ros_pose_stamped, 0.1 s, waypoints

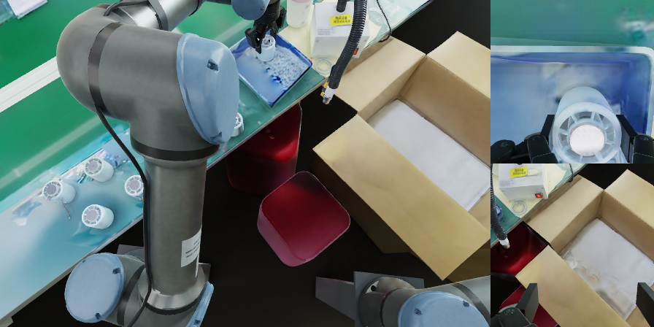R 379 -369 425, 48 -1 -88, 0 -100 1, 87. L 719 49 59, 0 0 -100, 74 -67 0, 57. Camera 69 2 763, 33 9 -94, 11 -99 -6
right_pose: {position: {x: 0.3795, y: -0.3695, z: 0.4249}, orientation: {x: 0.969, y: -0.001, z: 0.248, w: 0.005}}
right_gripper: {position: 0.0874}
left_pose: {position: {x: 0.7194, y: 0.0493, z: 0.0595}, orientation: {x: 0.913, y: 0.408, z: 0.002, w: 0.000}}
left_gripper: {position: 0.0570}

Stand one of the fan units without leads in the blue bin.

left_pose: {position: {x: 0.7197, y: 0.0493, z: 0.0622}, orientation: {x: 0.913, y: 0.408, z: 0.002, w: 0.001}}
left_gripper: {position: 0.0717}
